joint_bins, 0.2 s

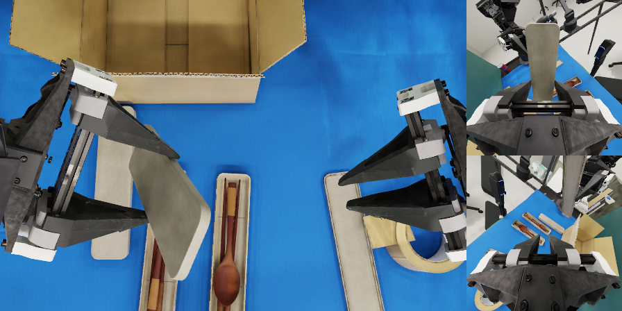R joints 14 -31 41 -1 20 -26, -81 -110 282, -19 85 -49, 82 42 40, 17. L joints -12 -25 32 0 22 24, -82 73 315, -18 -86 -48, -85 37 -36, 55. Camera -135 12 681, 21 -2 -98, 1 -100 2

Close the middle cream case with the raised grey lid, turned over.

134 132 125 128 146 110 73 123 131 124 129 149 144 180
